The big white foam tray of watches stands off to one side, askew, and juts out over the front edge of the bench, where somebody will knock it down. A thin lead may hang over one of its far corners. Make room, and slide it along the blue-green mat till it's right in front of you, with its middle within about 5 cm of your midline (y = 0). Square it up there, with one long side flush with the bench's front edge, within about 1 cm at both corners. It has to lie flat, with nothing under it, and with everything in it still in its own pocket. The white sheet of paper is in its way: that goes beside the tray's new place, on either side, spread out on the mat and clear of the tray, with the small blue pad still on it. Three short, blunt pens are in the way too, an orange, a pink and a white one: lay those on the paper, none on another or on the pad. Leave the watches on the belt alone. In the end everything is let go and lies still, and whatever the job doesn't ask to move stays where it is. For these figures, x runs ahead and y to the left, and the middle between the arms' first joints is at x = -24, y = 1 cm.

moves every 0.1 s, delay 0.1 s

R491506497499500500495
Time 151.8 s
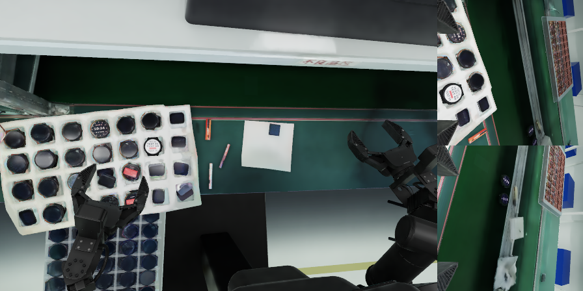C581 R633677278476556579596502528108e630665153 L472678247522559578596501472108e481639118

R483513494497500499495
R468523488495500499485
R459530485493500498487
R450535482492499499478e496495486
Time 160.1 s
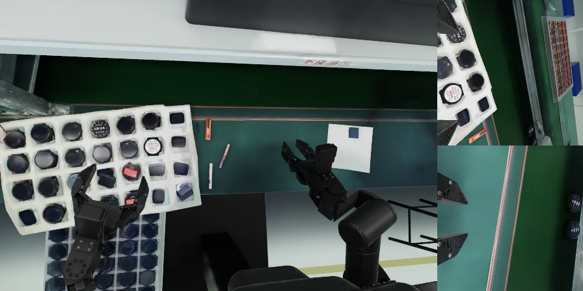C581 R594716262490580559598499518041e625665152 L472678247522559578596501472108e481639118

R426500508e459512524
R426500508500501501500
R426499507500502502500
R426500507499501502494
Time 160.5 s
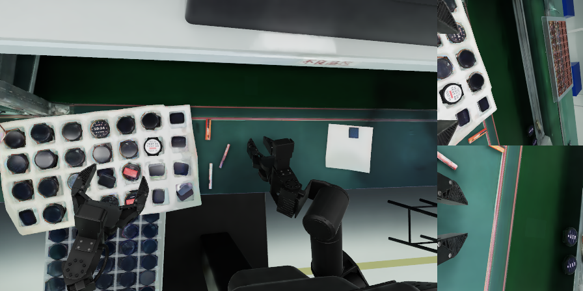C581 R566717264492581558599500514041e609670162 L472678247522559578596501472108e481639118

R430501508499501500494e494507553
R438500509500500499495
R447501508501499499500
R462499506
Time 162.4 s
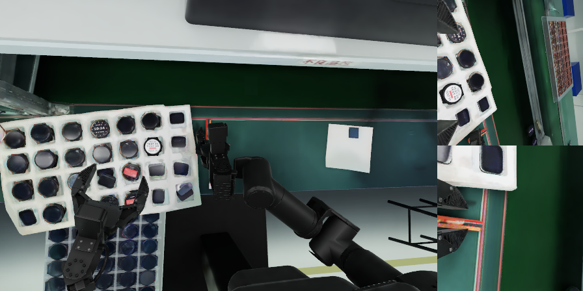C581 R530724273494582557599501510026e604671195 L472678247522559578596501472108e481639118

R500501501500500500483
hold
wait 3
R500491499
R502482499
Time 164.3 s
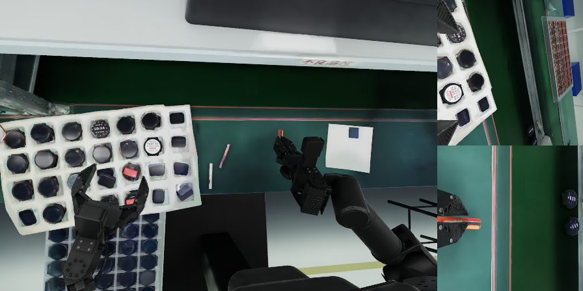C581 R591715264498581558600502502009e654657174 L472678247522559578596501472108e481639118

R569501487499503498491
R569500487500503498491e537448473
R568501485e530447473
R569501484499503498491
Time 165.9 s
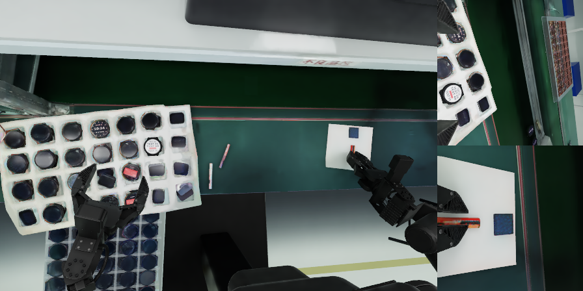C581 R659723253504582558600501492019e675620149 L472678247522559578596501472108e481639118

hold
hold
hold
R498489500
R496478500500499500500
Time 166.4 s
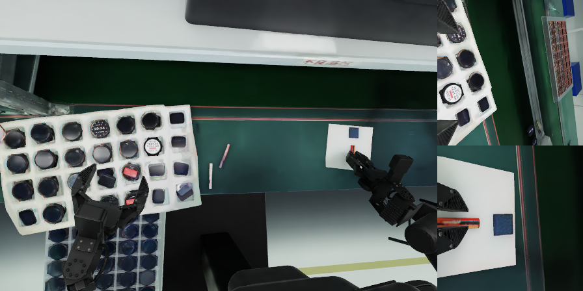C581 R659723253504582558600501492022e675620149 L472678247522559578596501472108e481639118

R477477497498491499507
R459482493496484499507
R444491492496479500514
R438499491495478500511e510499523
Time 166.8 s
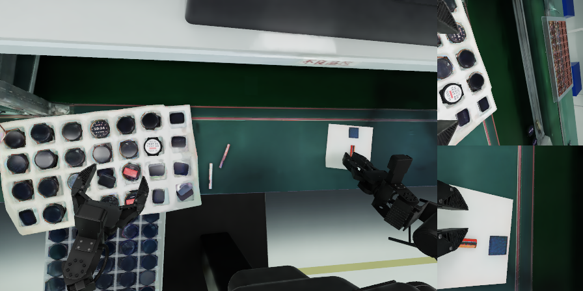C581 R648715252496583555600500508028e677616152 L472678247522559578596501472108e481639118

R435504488494477499515e511503533
R435502493496476499511
R436502493496476498515
R441503493496479499511
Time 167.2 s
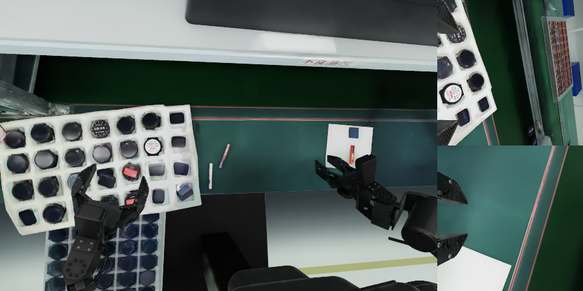C581 R622716247481587545592501539044e681616165 L472678247522559578596501472108e481639118

R462501496498485499507e500510532
R461500497498484498511e488542509
R468498500499489499509
R454495504500486501507
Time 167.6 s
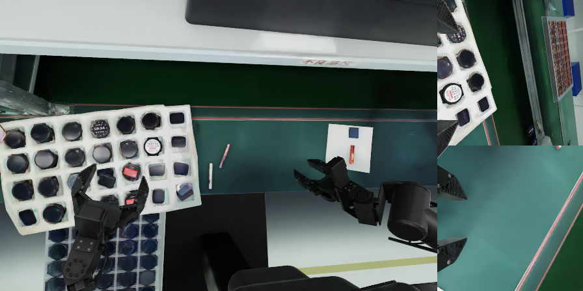C581 R606718243475591534581501559056e680623180 L472678247522559578596501472108e481639118

R445500498499481498511
R429498498498478499509
R429497500499477499514
R431498500499477498510
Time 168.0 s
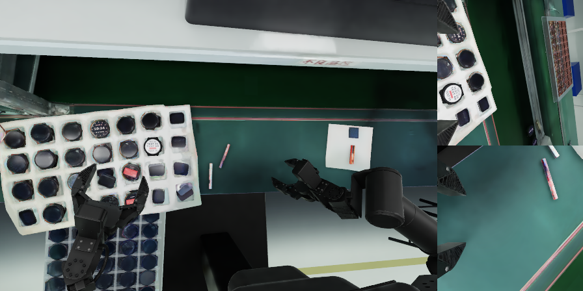C581 R585719240471593522562501578068e667644189 L472678247522559578596501472108e481639118

R432500497499477497515
R430499496499476498511e451506574
R436501496500476496516e450492577
R438502497501476495511
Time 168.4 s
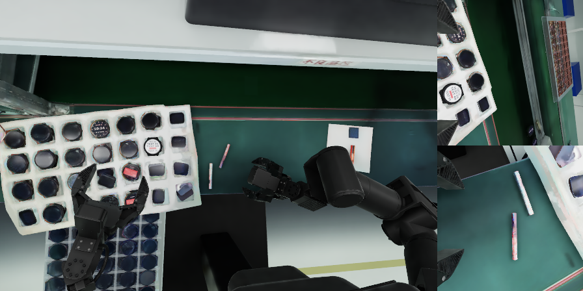C581 R559720236469595509534502594084e646655212 L472678247522559578596501472108e481639118

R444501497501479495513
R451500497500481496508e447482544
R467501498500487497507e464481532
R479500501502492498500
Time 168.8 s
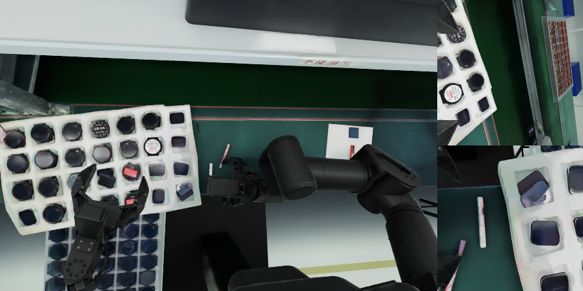C581 R538721234473596500507502600097e625650232 L472678247522559578596501472108e481639118

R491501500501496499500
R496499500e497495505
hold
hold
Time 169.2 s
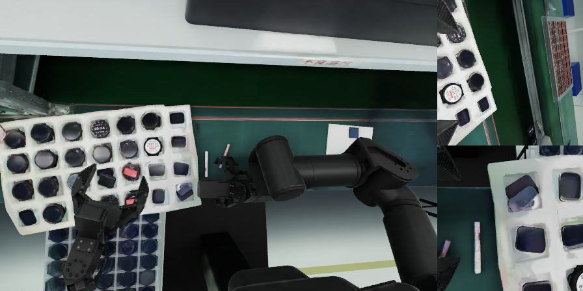C581 R534721234474597500502501600100e620647236 L472678247522559578596501472108e481639118

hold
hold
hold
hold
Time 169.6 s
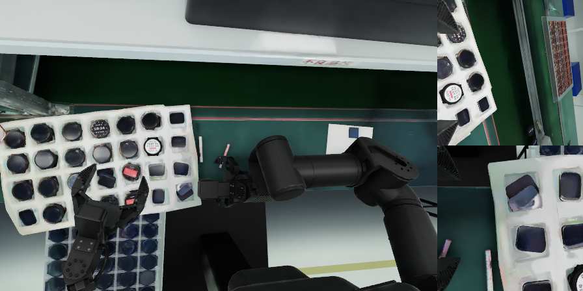C581 R534721234474597500502501600100e620647236 L472678247522559578596501472108e481639118

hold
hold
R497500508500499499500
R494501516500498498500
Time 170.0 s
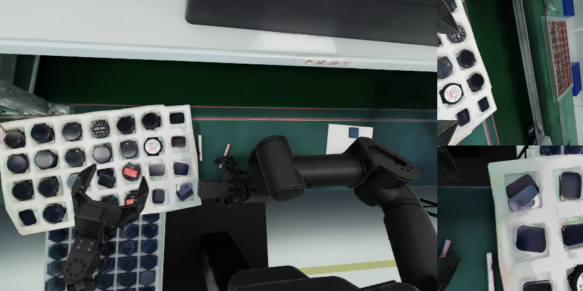C581 R534721234474597500502501600100e620646237 L472678247522559578596501472108e481639118

R488499529501496496500
R485499536501495495500e471459531
R483498542502495494500e467453530
R487499545503495493500
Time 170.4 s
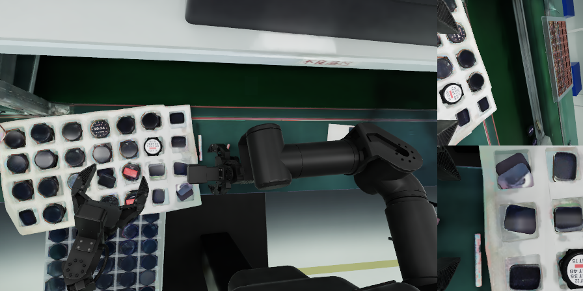C581 R529722245479598497497502600100e612636245 L472678247522559578596501472108e481639118

R488506535502496495500
R490513525502497497500
R495518511501498498500
R496517502
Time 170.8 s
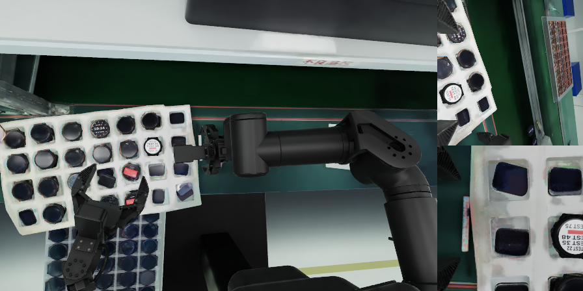C581 R525725257485599499492500600100e602626250 L472678247522559578596501472108e481639118

R498514498
R498512496
R498505497499499500476
R499499496499499500476
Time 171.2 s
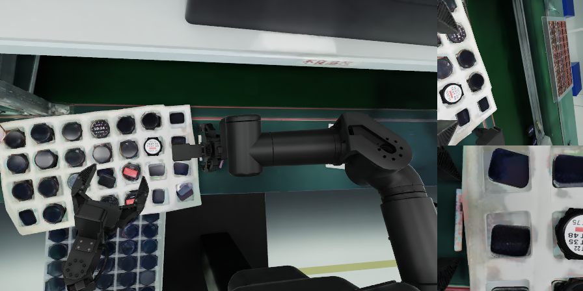C581 R524730258486599499492500600099e600627249 L472678247522559578596501472108e481639118

R498497498500500500479
R498499499500500500491
R499500499
R499500497
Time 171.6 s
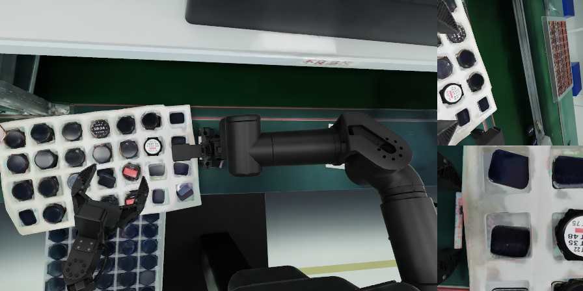C581 R524730258486599499492500600080e600627249 L472678247522559578596501472108e481639118

R499500497
R499500498500500500506
hold
hold
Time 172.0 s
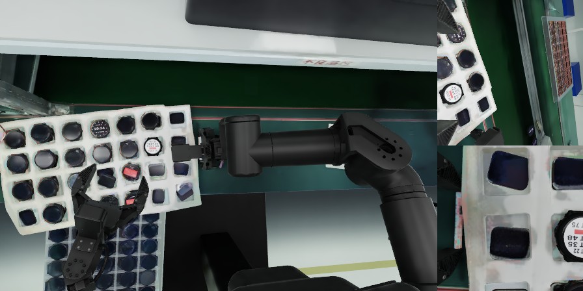C581 R524730258486599499492500600080e600627249 L472678247522559578596501472108e481639118

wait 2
R501490500
R502481500
R520477503
R539479503
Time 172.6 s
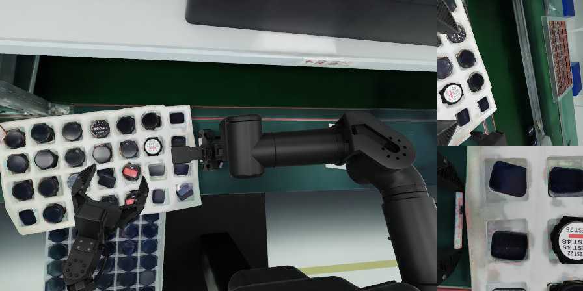C581 R525725256486599498491501600080e603626250 L472678247522559578596501472108e481639118

R559488504500502500500
R566494502500503500500
R571498502500503499500
R570499500500502500500
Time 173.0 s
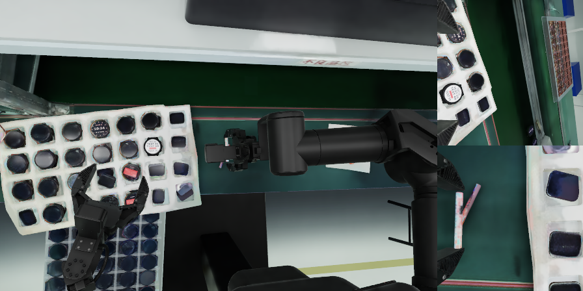C581 R548721256486599498494501600080e624622250 L472678247522559578596501472108e481639118

R571499501501503500500
R572499499501503499500
R571498499500503499500
R571498499
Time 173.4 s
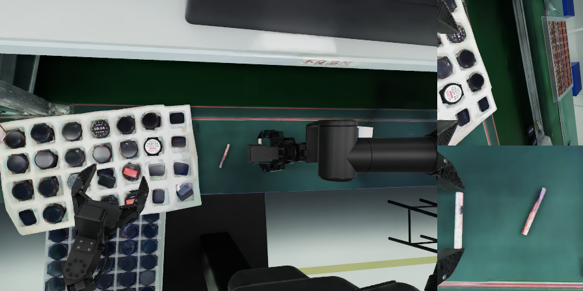C581 R575721256486599499496501600080e649615242 L472678247522559578596501472108e481639118

R571498500500503500500e555482455
R571498498500503500500e551485448
R571499496500504500500
R571499496500503499500
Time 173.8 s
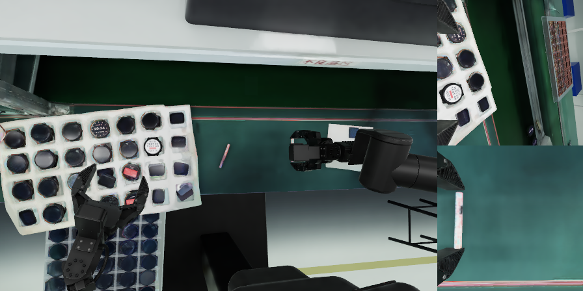C581 R603720256485599499499501600080e670608224 L472678247522559578596501472108e481639118

R571499498500503499500
R571499498500504500500
R569500499500504500500
R564502499500504499500
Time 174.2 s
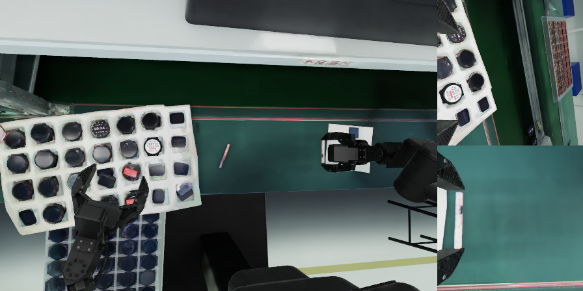C581 R630720255485599499501501600080e681603204 L472678247522559578596501472108e481639118

R545512500500503499500
R529522500
R513520498
R506515497
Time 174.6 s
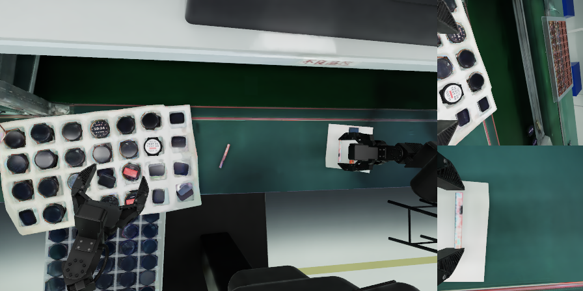C581 R646725256486599500504500600080e683603196 L472678247522559578596501472108e481639118

R501508499500500500517
R501504499500500500517
R500501500500500500514
R500501500500500500506
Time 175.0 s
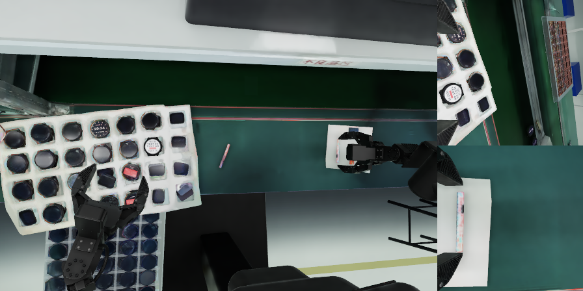C581 R646728255486599500504501600093e683604198 L472678247522559578596501472108e481639118

hold
hold
hold
hold
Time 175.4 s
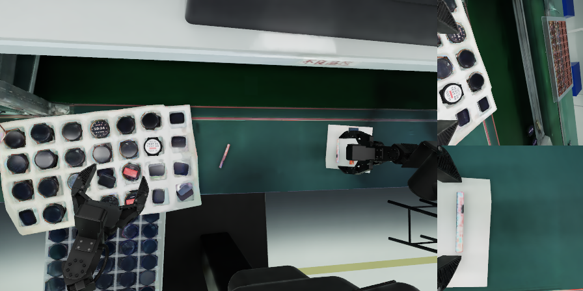C581 R646728255486599500504501600097e683604198 L472678247522559578596501472108e481639118

hold
hold
hold
hold
